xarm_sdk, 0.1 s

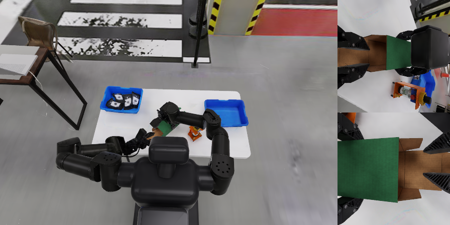R 466 14 75, 6 -7 -100, 68 73 -1, 93. L 356 103 105, 58 -57 -58, -69 -72 1, 31. Camera -150 -28 1323, 50 3 -86, 5 -100 -1
right.set_servo_cartesian([466.1, 14.0, 75.1, -179.6, 5.2, 136.9])
right.set_gripper_position(761)
left.set_servo_cartesian([356.4, 103.4, 105.0, 179.0, -54.4, -42.8])
left.set_gripper_position(256)

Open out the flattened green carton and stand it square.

right.set_servo_cartesian([468.4, 16.0, 93.3, -180.0, 5.2, 136.9])
right.set_gripper_position(427)
left.set_servo_cartesian([382.4, 94.1, 109.3, 179.9, -54.8, -42.9])
left.set_gripper_position(316)
